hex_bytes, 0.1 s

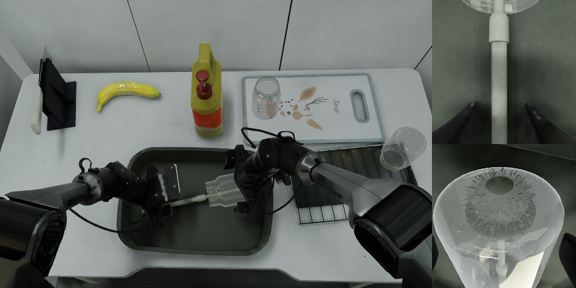R 2 816 303, -40 92 2, 20 10 -97, 98. L -147 850 276, 42 91 7, 18 -1 -98, 38. Camera 869, -4 89 46, 100 5 0

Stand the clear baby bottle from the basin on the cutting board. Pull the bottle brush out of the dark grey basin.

7FE7FB78B7F48117C60067FE7FF7938057F88039D2
